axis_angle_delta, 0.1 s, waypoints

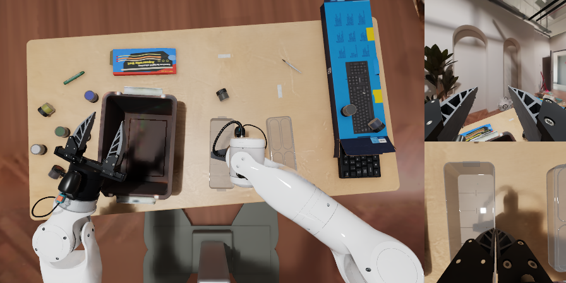R 473 -62 37, 11 2 -99, -2 -100 -2, 1. L 529 222 339, 90 -38 19, -39 -92 -1, 55. Camera 444 18 875, 9 -1 -100, 0 -100 1

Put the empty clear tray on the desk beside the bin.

right position: -0.2 0.0 -0.8; rotation: 0.01 0.98 0.22 0.3; gripper: 0.0
left position: -2.0 10.0 -7.0; rotation: 0.17 0.92 0.35 15.4; gripper: 5.4
